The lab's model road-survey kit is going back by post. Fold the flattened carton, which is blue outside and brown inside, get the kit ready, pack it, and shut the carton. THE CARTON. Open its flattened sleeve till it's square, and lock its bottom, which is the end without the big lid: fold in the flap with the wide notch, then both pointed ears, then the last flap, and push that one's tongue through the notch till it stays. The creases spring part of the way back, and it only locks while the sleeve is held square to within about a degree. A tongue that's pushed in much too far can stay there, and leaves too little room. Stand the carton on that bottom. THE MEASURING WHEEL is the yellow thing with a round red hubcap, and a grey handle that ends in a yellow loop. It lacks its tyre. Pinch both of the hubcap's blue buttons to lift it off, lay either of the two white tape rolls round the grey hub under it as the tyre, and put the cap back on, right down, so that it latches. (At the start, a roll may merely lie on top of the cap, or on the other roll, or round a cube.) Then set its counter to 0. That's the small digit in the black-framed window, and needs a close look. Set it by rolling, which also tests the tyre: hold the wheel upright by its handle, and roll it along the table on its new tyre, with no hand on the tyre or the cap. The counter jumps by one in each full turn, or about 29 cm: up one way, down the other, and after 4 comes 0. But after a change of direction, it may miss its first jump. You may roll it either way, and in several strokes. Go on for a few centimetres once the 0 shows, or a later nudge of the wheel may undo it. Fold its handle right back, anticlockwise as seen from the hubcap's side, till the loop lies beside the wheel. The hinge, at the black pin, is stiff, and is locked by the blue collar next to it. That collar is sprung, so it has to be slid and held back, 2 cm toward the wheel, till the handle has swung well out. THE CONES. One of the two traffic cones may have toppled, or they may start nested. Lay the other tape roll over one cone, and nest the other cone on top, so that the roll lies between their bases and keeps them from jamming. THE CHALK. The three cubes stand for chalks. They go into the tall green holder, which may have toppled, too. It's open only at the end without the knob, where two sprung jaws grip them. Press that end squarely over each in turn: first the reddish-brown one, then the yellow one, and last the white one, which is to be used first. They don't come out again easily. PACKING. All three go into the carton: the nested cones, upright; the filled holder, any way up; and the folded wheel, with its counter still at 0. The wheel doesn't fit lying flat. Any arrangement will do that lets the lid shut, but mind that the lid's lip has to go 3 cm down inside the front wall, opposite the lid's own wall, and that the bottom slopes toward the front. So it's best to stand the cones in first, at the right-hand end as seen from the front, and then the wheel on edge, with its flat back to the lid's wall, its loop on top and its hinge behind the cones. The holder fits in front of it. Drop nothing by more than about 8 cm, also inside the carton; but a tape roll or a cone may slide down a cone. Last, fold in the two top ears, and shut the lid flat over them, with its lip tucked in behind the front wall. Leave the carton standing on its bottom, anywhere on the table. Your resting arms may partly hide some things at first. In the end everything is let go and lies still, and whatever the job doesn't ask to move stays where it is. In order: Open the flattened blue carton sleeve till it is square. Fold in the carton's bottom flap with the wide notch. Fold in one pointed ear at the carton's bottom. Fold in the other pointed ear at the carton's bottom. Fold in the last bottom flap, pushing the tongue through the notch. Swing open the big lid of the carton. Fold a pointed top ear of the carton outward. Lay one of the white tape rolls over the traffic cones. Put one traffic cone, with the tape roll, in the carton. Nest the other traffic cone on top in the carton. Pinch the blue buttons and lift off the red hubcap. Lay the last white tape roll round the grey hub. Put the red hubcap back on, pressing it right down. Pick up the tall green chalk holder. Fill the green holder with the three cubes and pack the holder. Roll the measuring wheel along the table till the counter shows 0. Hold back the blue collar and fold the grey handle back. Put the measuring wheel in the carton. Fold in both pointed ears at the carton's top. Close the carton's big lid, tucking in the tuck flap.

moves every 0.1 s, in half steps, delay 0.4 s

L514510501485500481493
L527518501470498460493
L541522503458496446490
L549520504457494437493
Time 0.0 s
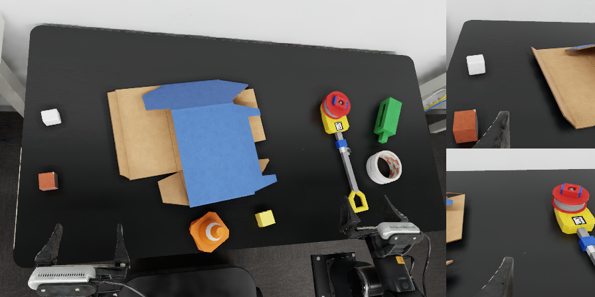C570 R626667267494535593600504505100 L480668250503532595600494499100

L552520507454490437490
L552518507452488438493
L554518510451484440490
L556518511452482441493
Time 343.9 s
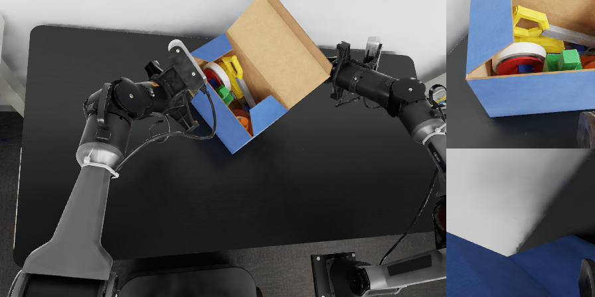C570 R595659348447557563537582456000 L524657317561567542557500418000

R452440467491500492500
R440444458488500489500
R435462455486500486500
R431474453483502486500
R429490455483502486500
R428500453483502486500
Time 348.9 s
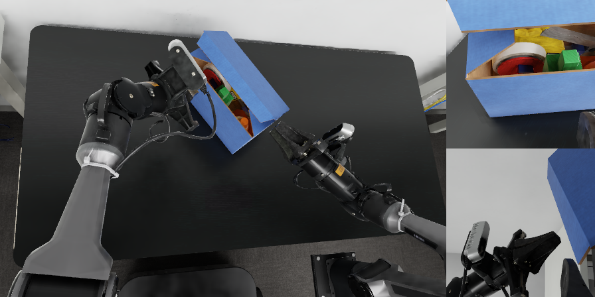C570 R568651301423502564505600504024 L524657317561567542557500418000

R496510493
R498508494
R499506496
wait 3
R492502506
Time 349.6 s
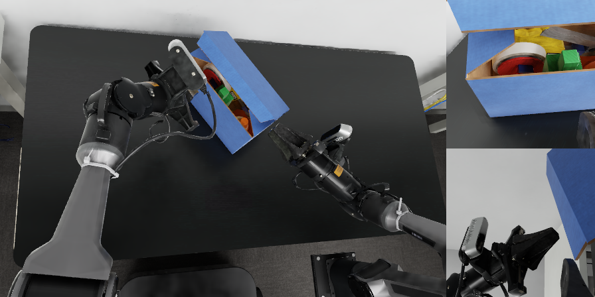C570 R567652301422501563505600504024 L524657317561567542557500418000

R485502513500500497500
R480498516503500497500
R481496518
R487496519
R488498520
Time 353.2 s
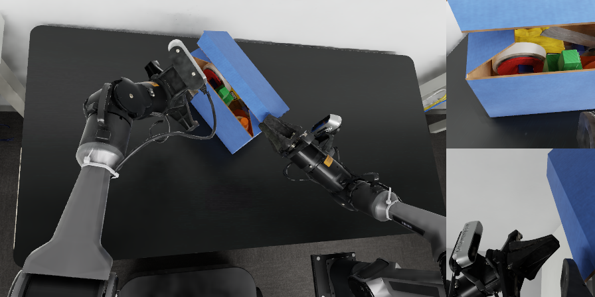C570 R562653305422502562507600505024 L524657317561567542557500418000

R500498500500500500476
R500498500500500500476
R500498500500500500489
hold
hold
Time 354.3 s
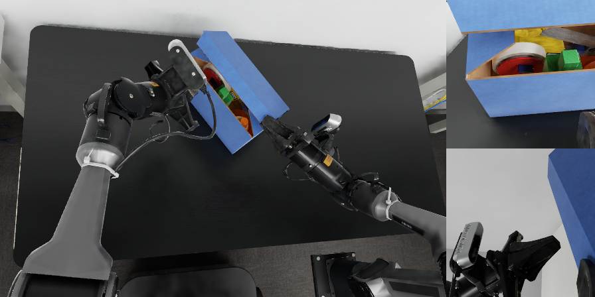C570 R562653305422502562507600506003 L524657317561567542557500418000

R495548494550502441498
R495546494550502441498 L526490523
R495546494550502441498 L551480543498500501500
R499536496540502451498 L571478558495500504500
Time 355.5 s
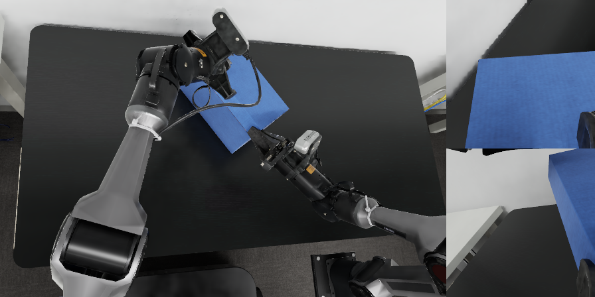C570 R559665303429517568565553554003 L543652334559568543558502418000

R506508501523500474498 L507610496485502510500
R507508499531500465498 L503576497491502508500
R510506502534500462498 L503552497494502505500
R510506502534500459498 L502552493492504506500
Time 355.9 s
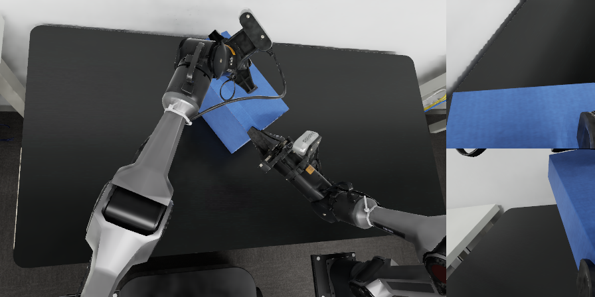C570 R559665303429517569566550556003 L554662339557572540557500418000

R508506501535500458498 L502550490491502508500
R508506501535500458498 L501550489491502508500
R510502502540498457498 L500550490491502508500
R511498504532498466498 L500550490491504508500
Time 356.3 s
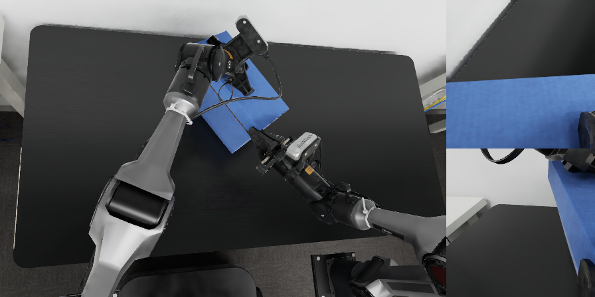C570 R559665304432518571572533561003 L554667340556573539558499419000

R512498505525500474498 L500552487491504508500
R511504504521500478498 L500554487489504509500
R510510502522500477498 L500554487488504507500
R510514502522500477498 L500554487488504507500
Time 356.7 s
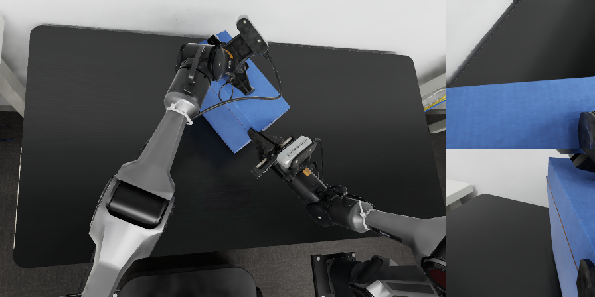C570 R559666303435520573576513564003 L554666341557572540558500419000

R510516502522500477498 L499554486488504507500
R510518502523500474498 L499554486488504507500
R508522504521500472498 L500554484488504507500
R510520502518500475498 L497508487495502504500
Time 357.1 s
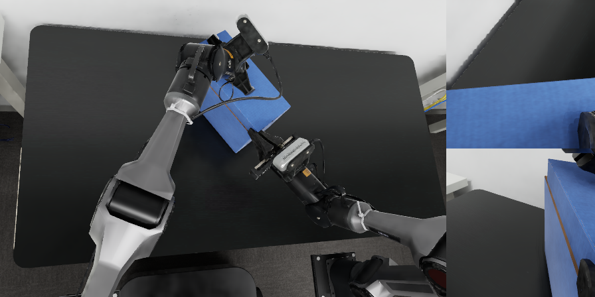C570 R559667303435520574576505565003 L554666341557572540558500419000

R511518504515500477498 L494462487503500500500
R511516504507500484498 L465456448505502493500
R514516504505502488498 L464464449506502495500
R514516504499504493498 L445464429512502490500
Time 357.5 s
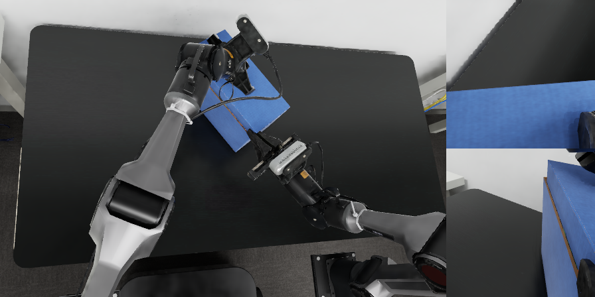C570 R558667303436518575576498565003 L554666341557572540558500419000

R514516504497502497498 L459476456509500492500
R513516503494502499498 L474486475506500495500
R513516503 L495492497
R511516501
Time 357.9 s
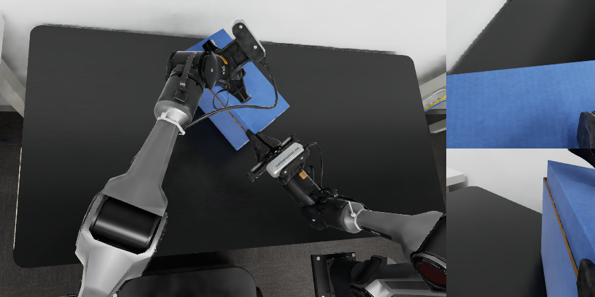C570 R558668303436517575575494566003 L550661333559570540557499418000

R508516501499500493498
R507516499501500492498
R507516499501500492498
R507516499501500492498
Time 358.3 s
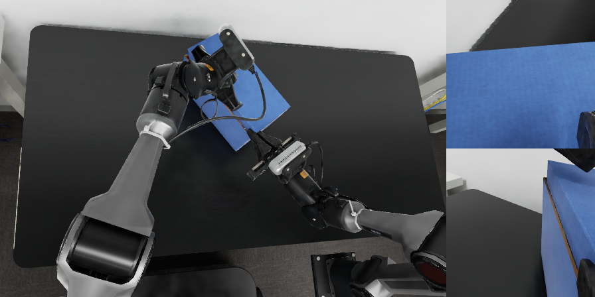C570 R559668304437517575576498565002 L546658329561567542557500418000

R507516499501500492498
R507516499501500492498
R507516499501500492498
R507516499501500492498
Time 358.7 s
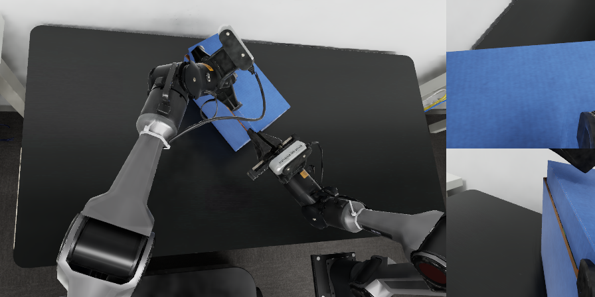C570 R559668304437517575576499565002 L546658329561567542557500418000

R507516499501500492498
R507514499501500492498
R507512499498500494498
R507512499
R507512499
R507512499
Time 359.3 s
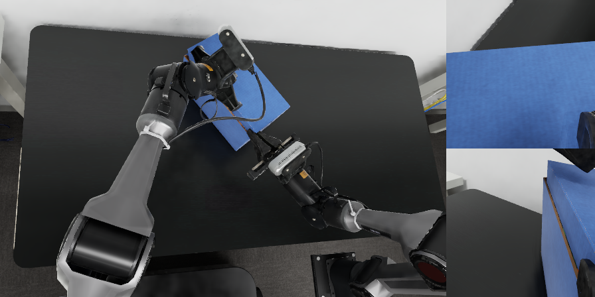C570 R559668304436517575576497565002 L546658329561567543557500418000

R507512499
R507512499
R507512499
R507512499
R507512499
R511510504496500498498 L501510504
R512508508493500501498 L504520507498498501500
R514504511491502505498 L502532506
R516502513488502507498 L503544503494500502500
R515500516489502509498 L503552497493502504500
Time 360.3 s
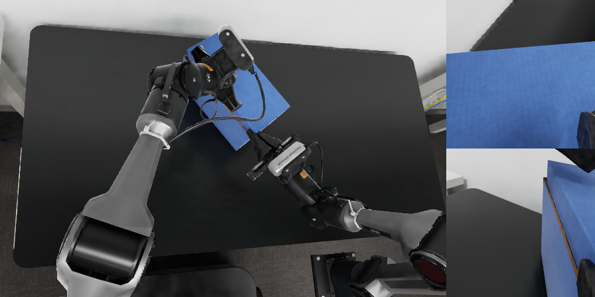C570 R559668304436517575575496565002 L546658329561567543557500418000

R514498514488502507498 L505554496493502504500
R509498511491502505498 L505552496493502504500
R505498506 L505552496493502504500
R503500503 L505544496494502502500
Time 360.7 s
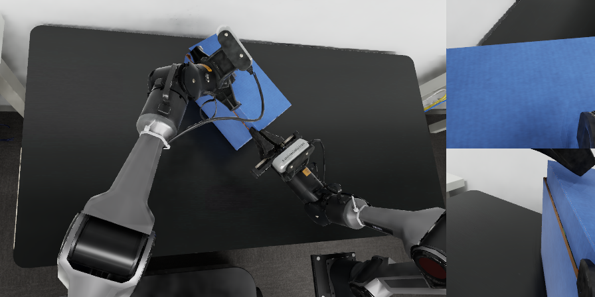C570 R561668305435517574575502566002 L546661330560567543558500419000

L503542495493502504500
L502542493493502504500
L502542493491502505500
R506500495 L502542493491502505500
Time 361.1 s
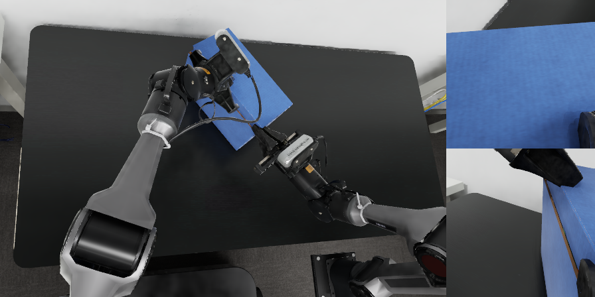C570 R562668306435517574576506565003 L546664330560567543558500419000

R514500489 L502542493491502505500
R517500483499500498514 L501542492492504506500
R519500479500500500505 L499542493492504506500
R518494478 L498536494494502505500
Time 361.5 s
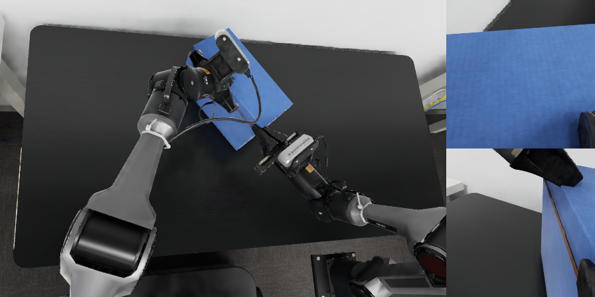C570 R562668306435518574576506565003 L546664331561567543558500419000

R515490477499500508500 L498534494494502505500
R517484476498500510500 L496544493491502505500
R513480474499500511500 L496554493491502505500
R508466475501498514500 L497562490489502506500
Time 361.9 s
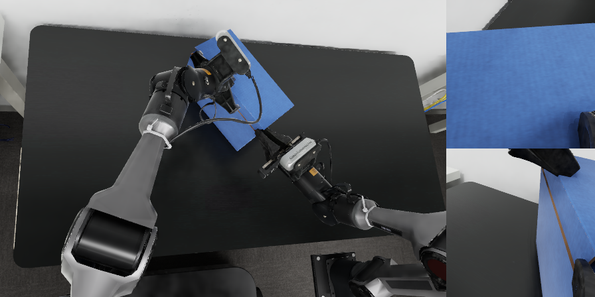C570 R565669304436522574576502565007 L546664330561567543558499419000

R505458478505498516500 L497568490489504506500
R499458486507498518500 L495570488489504506500
R491462492507498518500 L498564488491504505500
R486462496507496518500 L498558488491502505500
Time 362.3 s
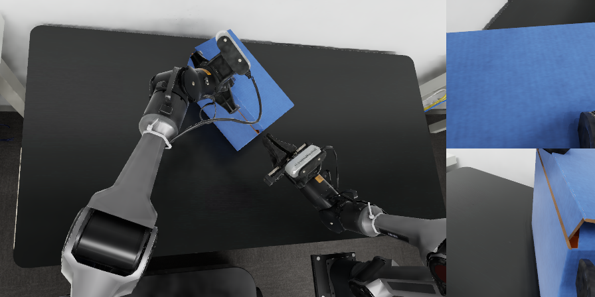C570 R569672301438527574577502564004 L546665330561567543558500419000

R485460497507496518500 L497562487489502506500
R484460500507498518500 L496562485488502505500
R483462498507498518500 L496560485489502506500
R483464498507498518500 L496560485488502507500
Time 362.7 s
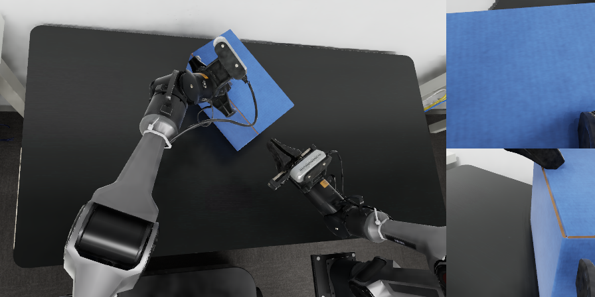C570 R572671298439527574577501563004 L546670330560568542557499418000

R483464498507498518500 L496560485488502507500
R484464500507498518500 L497534490491502505500
R484464500507498518500 L499510493495502504500
R484464500507498518500 L500486497498500501500
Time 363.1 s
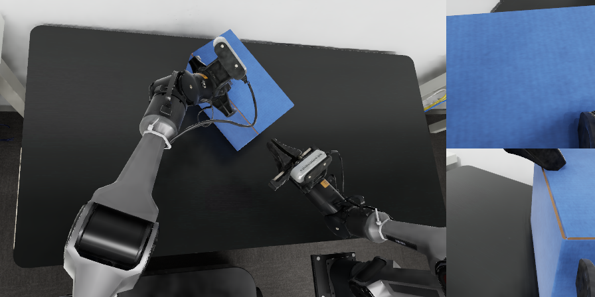C570 R572671298438527574577501564004 L546670330561567543558500418000

R483464498505498519500 L503462503503500497500
R483464498505496519500 L479440481
R483464498507496518500 L457420460
R484464500505498519500 L440406443
R483462498505498519500 L429408439501500502500
R483464498505498519500 L452440457
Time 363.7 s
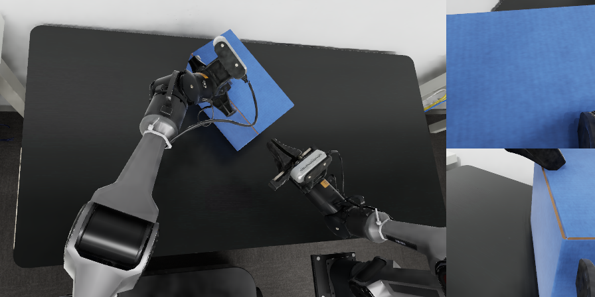C570 R572671298438527574577501564004 L546669330560568543558500419000

R483464498505498519500 L474468475
R483464498505498519500 L491490489
R483464498505498519500 L496498493
R483464498505498519500 L499496493
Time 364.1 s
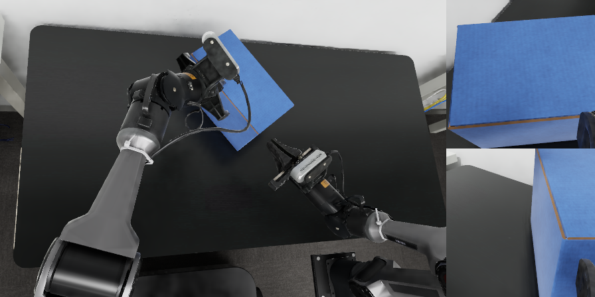C570 R572671298438527574577501564004 L537654322561566544558501419000

R487466500507498518500 L499496493
R490472500506498513500 L499496493
R494482502504500507500 L498496494
R494488499 L498494494
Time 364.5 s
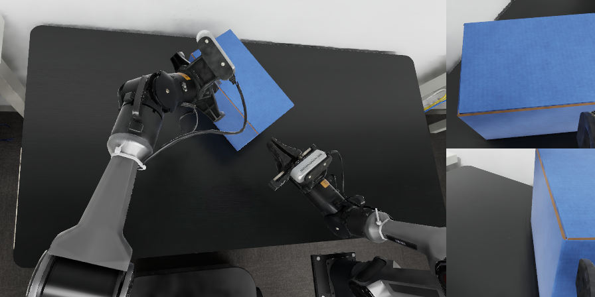C570 R571671298438526574577502564004 L536653322560566544558501419000

R496490501 L498494494
R496492501 L501494494
R497494503 L501494494
R497492503 L498494494
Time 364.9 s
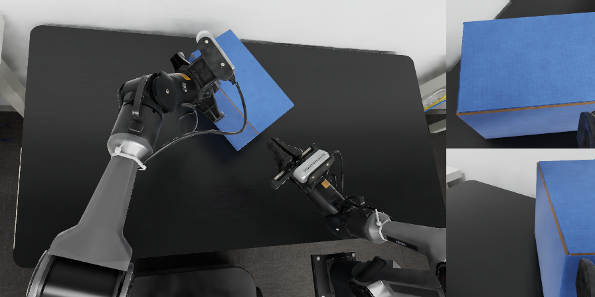C570 R570668298437522574577505564004 L536653321560566544558501419000

R497494503 L498494494
R497494503 L499494496
R497492503 L501494494
R497494503 L501494494
R497494503 L499494496
R497494503 L498494494
R497494503 L498494494
R497494503 L499494496
R510486497501500502516 L475488482498502501517
R526480491501500502516 L451482468498502501517
R537482485500500500524 L431478460498502501528
R543490480499498498516 L426472460500502500518
R542492479497498497523 L427472459500502497526
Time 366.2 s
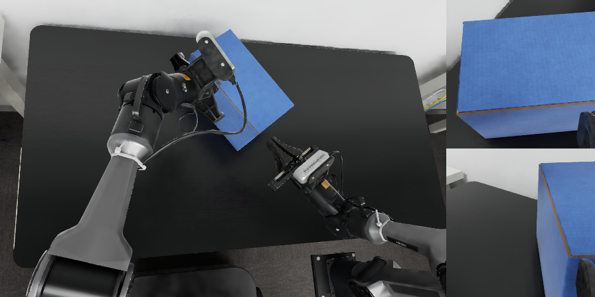C570 R570667298436521574576505564007 L535653321560567544558501419002

R542492479497498497516 L430472456500502497518
R527498483496498498508 L455478467500502497509
R514504489 L481484480
R505508493 L497490490
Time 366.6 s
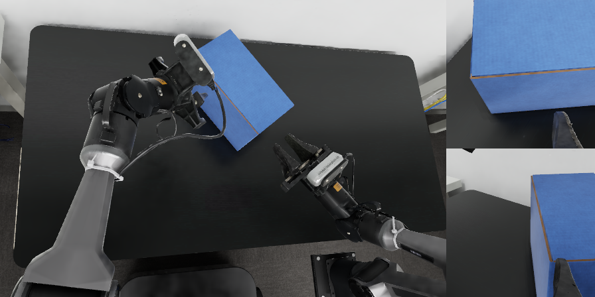C570 R576663297436518575577505564038 L524651316559568543559500419036

R503508495 L504492492
R503510495 L505492493
R503510495 L505490493
R502510496 L505490493
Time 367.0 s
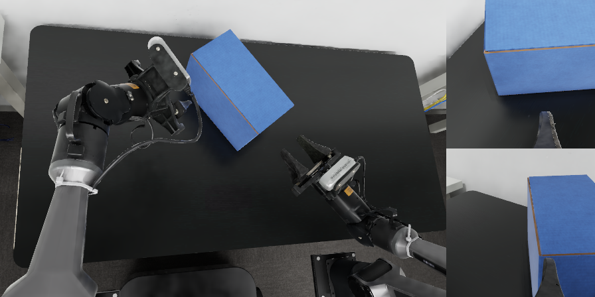C570 R580661295436518574576505564049 L516649312559567544559500420050

R503508497 L505490493
R503508497 L503490495
R503508497 L503490495
R503508497 L503492495
R503508497 L505492496
R502508496 L503492497
R500506497 L502492496
R502504499 L502492496
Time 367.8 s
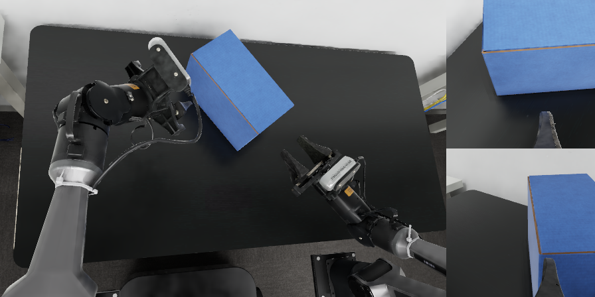C570 R580661295436518574576506564049 L517649312560567544559500419050

L502492496
L505492496
L505492496
L503492497
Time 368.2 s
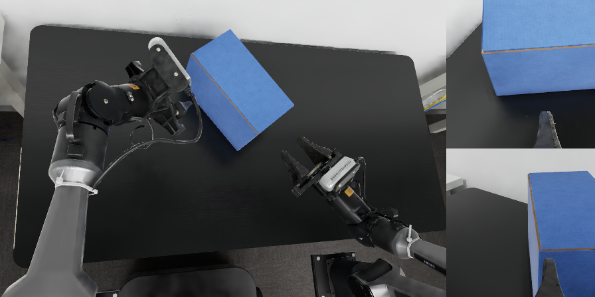C570 R580661294436519574576506565049 L517649312560567544559500419050

L502492496
L502492496
L502492496
L502492496
L503492497
L503494497
L502496499
L502496499
L502496499
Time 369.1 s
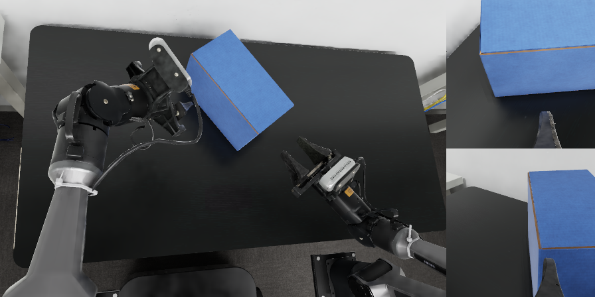C570 R580662294436520574576506565049 L517648312560567543559500419050

done
